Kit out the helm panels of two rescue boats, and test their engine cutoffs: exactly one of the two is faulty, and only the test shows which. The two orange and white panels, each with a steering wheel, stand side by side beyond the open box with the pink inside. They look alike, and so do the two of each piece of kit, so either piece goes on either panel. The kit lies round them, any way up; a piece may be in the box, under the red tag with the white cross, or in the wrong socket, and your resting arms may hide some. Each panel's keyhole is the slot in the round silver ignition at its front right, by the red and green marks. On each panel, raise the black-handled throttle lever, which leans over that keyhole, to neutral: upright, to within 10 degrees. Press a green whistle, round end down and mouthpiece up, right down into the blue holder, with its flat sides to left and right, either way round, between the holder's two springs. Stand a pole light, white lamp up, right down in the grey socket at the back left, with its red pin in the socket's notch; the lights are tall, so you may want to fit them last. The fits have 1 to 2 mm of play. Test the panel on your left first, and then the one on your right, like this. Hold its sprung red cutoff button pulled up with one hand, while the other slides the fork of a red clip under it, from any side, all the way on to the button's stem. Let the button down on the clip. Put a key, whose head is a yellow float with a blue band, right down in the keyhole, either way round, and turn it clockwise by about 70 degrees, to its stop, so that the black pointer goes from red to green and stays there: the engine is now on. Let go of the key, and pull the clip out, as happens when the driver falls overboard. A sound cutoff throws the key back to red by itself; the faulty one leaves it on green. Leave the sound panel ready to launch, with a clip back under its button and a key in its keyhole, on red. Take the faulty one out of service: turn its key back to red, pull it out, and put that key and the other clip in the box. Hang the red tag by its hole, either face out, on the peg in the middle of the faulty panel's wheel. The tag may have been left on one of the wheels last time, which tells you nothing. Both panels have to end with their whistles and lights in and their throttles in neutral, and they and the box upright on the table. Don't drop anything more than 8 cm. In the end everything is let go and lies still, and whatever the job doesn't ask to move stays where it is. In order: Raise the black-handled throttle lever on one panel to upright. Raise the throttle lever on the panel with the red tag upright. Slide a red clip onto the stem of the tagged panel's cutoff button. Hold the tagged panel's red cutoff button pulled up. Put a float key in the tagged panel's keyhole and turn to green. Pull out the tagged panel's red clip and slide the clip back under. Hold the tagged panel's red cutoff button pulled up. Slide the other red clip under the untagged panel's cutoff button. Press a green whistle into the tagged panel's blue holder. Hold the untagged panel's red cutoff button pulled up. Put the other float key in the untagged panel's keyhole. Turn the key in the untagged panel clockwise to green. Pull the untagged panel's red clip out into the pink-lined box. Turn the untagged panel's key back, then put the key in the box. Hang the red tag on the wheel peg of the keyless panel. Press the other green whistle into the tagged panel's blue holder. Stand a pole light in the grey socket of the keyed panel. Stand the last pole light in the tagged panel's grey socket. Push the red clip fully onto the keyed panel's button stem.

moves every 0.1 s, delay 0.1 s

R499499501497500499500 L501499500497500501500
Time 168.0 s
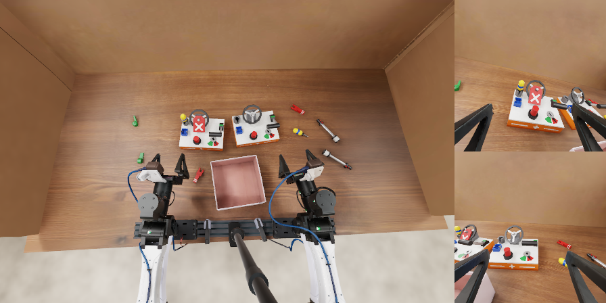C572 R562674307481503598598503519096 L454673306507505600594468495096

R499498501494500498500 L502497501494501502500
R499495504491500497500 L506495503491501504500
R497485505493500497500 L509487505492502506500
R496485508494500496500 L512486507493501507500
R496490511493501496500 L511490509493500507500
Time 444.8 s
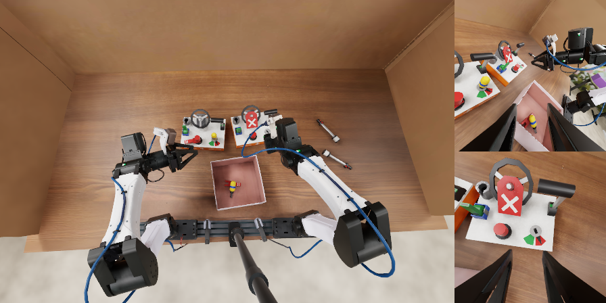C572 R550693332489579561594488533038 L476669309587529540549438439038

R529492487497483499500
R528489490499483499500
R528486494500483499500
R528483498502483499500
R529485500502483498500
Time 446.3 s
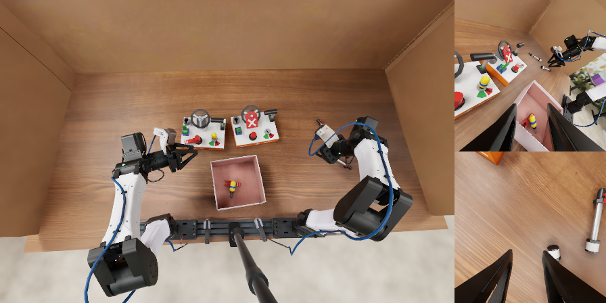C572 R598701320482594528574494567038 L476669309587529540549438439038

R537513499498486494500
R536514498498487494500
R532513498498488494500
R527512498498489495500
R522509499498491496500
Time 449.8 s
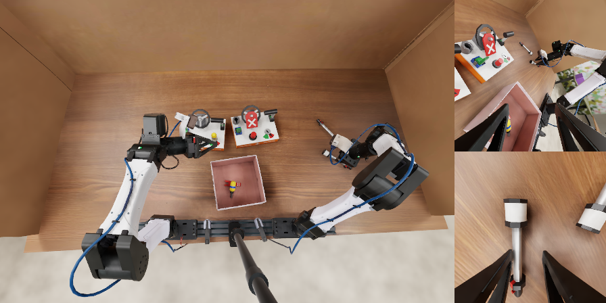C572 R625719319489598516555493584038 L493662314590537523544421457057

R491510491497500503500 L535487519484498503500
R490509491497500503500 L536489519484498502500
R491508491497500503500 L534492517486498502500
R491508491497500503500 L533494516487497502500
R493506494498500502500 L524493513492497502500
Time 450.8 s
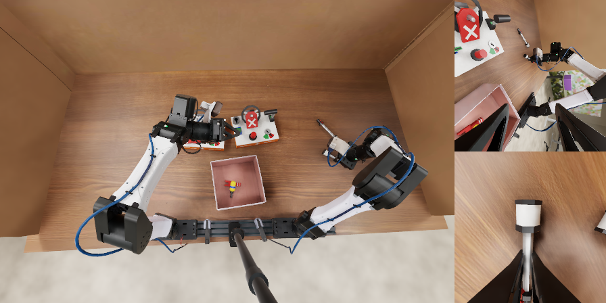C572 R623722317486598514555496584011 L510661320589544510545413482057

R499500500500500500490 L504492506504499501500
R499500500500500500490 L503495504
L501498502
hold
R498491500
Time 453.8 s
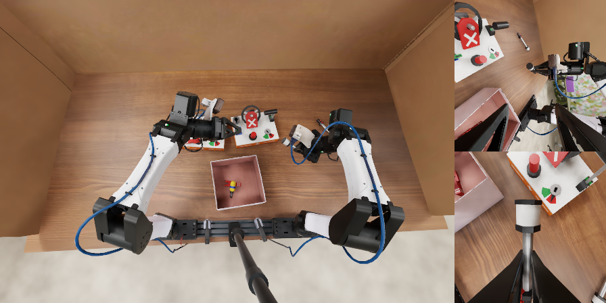C572 R566687317460588524546497589011 L511659322589545513547414479057

R467475500504501507490
R459471500506500507490
R471474502506501506490
R471474502505502506490
R467473503505502507490
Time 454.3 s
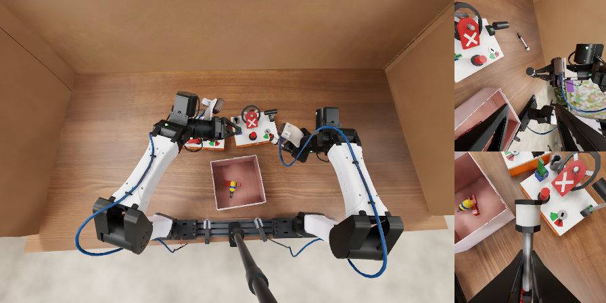C572 R555682317455586525545497589011 L511659322589545513547414479057

R459469503506501508490
R472471503506502507490
R473471503505503507490
R472471505506502506490
R469469505507501506490
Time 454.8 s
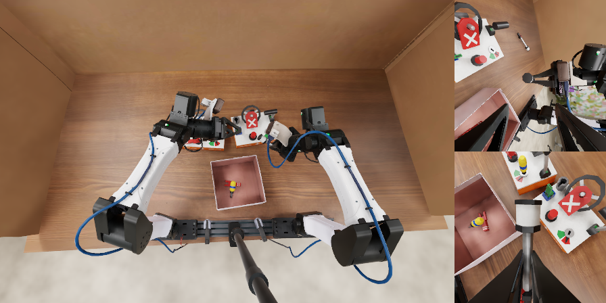C572 R542679316450582526544499590011 L511659322589545513546414479057

R474469506507502506490
R481469507508503505490
R484471508507503504490
R487473508507502504490
R489474508508502503490
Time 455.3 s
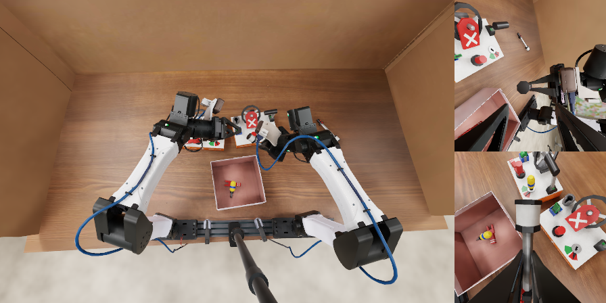C572 R533676316446580526543500590011 L511659322589545513546414479057

R490476508507502503490
R490477508507502503490
R490477508507502502490
R491478508507501502490
R494479508507501502490
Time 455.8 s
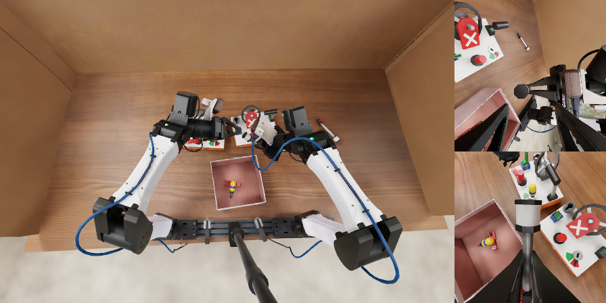C572 R529675316444578527543500590011 L511659322589545513546414479057

R497479509507502502490
R498480508506502501490
R498480507506501501490
R498480507506501501490
R499480507506501501490
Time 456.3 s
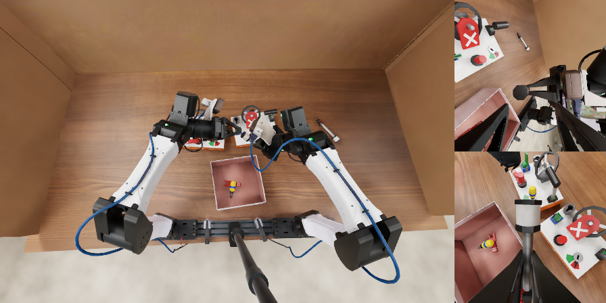C572 R528674317444578528544499590011 L511659322589545513546414479057

R499484505505501501490
R500489502503501501490
R500493500
R500495500
R500498500
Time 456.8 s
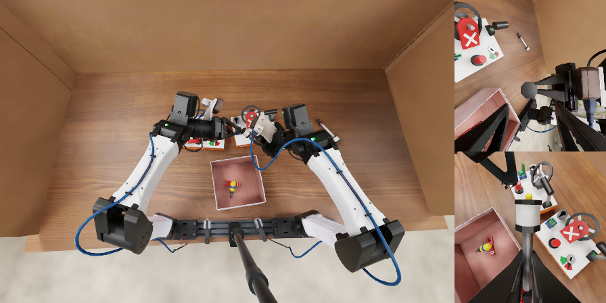C572 R528670318443576532545496589011 L511659322589545513546414479057

hold
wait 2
L505503501
L510505502
L514509502
L514515502497499502500
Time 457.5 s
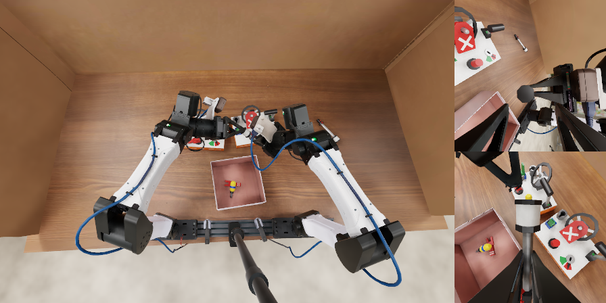C572 R528670318443576532545495589011 L514658322590543513545414476057

L512518502496498503500
L509519503496498504500
L505518502496497504500
L504517503496497504500
L504516502497497503500
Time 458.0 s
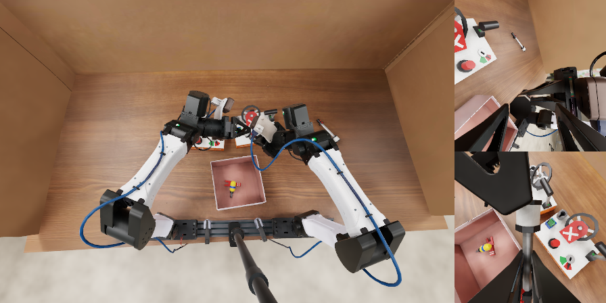C572 R528670318443576532545495589011 L519660322590542511544413476057

L504517502497497503500
L504517502497497503500
L504520501496498504500
L502520500496498504500
L500518500496498504486
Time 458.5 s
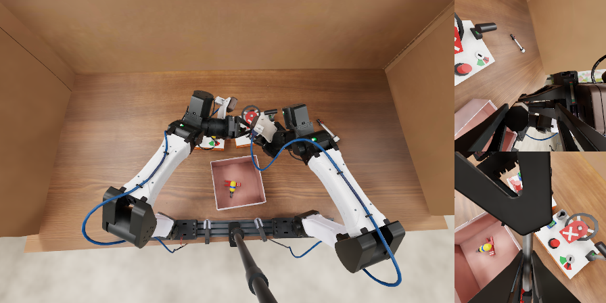C572 R528670318443576533545495589011 L522661323590542511544413476057

L498515500497497503486
L498514500497498503493
L498513498497499502500
L498513498498499502500
L498513498498499502500
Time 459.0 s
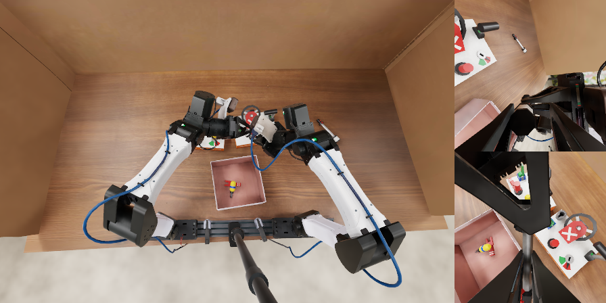C572 R528669318443575533545495589011 L522662324589543512545414477044

L498511498498499502500
L498506500
L499503500
L499502500
L499502500499499501460
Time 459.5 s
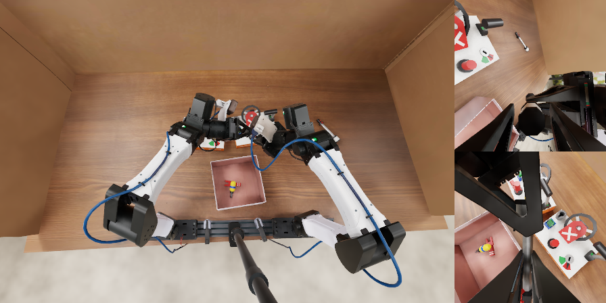C572 R528669318443575533545495589011 L522664323589545512546414479044

L500501500500500501460
L500501500500500500478
L500500500500500501477
L500501500499500501477
hold
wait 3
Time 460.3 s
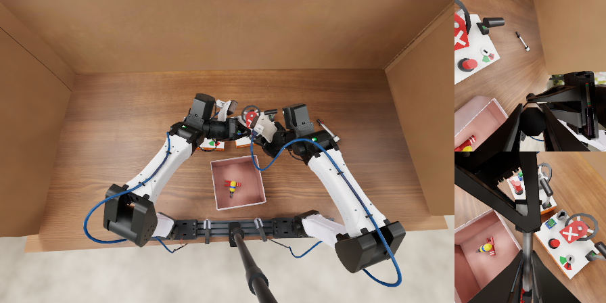C572 R528669318443576532545496589011 L522665323589545512546414479023

hold
hold
hold
hold
R500500500500500500520
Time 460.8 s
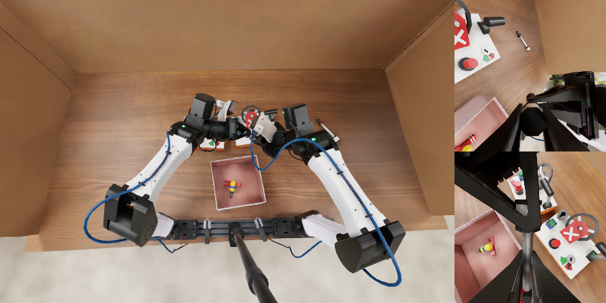C572 R528669318443576532545496589011 L522665323588545512547414480024

R500500500500499500520
R508489497501500500515 L500498501
R517479494502501500500 L500492500503500498490
R520471493503501500500 L500491500503500497490
R520463496506501501500 L500491500502500498490
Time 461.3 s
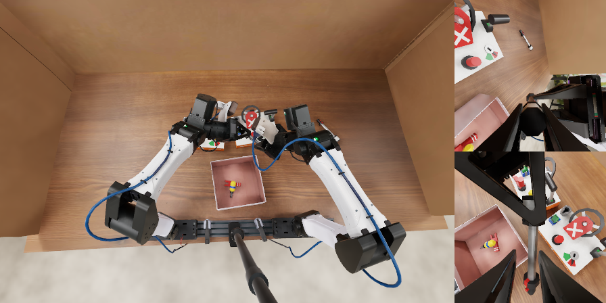C572 R530669316444577530545499589029 L522667323587547511549415481024

R514472502503504502500 L489490504505502502490
R511485508498508503500 L478488509508503507490
R511494513494512504500 L469482518514505510490
R512498516490516505500 L464480528520506512490
R510499514490515504500 L471489526519506511490
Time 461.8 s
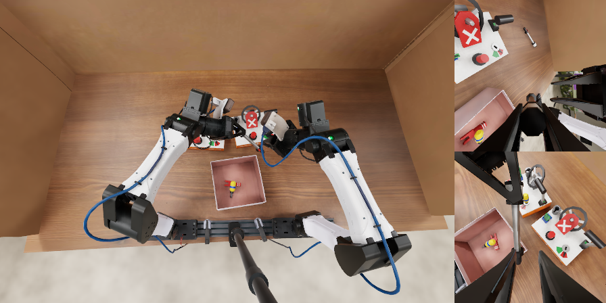C572 R535663317444576533551500586029 L515663324584554510555419478024

R511498514490516505500 L470494526519507512490
R512497515490518505500 L466496526518507514490
R512498514491517504500 L468496525517506512490
R512499514490517505500 L466497527518506513490
R515499516490519505500 L464498526516507515490
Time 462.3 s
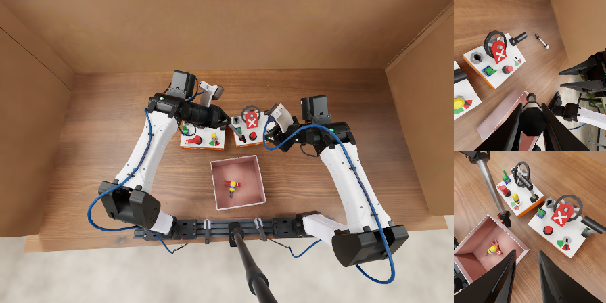C572 R538664322446577534566513574029 L504658331575564514564434461024

R514498515491517504500 L467500524514506514490
R514498515491517505500 L465502526516506514490
R515499516490519505500 L461505525515506515490
R514499514491517505500 L464505523513505514490
R515500515491518505500 L463509524513506515490
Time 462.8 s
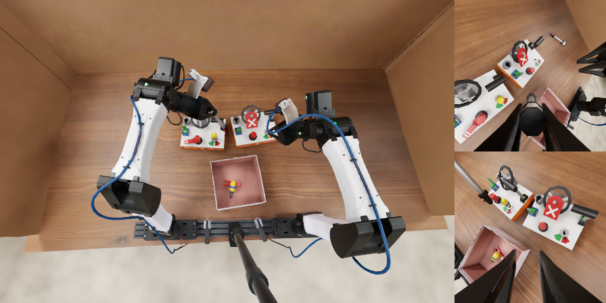C572 R543666327449579535578525558029 L491656339565573521571453447024

R516499516491519505500 L462512524514507516490
R515499515492517505500 L465513522512506514490
R516499515492517505508 L463517521511505515490
R517500516492518505508 L462520522512505516490
R516499515493517505500 L464519521511505514490
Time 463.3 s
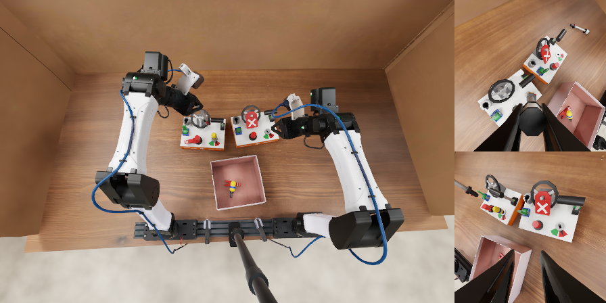C572 R547668331452580535586534538035 L479659346553580529573475436024

R517500516491519505500 L465525519510505514490
R520501518490521506500 L466532518508505514490
R523503519489524507500 L467539515506504514490
R525505518488525507500 L468541512504504513490
R525505518488525508500 L474540508501503510490
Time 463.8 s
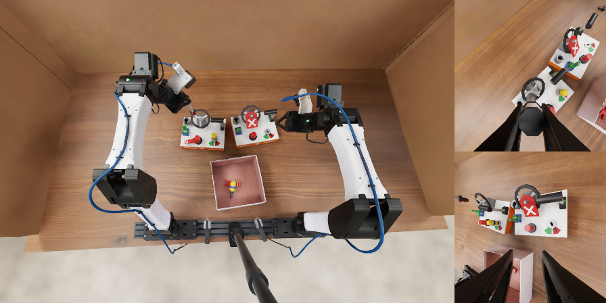C572 R554671337455582535589544513037 L467665354542581541571499430024

R525504518489525508500 L478537505498502508490
R526505517489525508500 L484533502496501505490
R525505517489525508500 L487530501495500503490
R526506517489525508500 L490524500495500502490
R526506516489526508500 L492520499496499501490
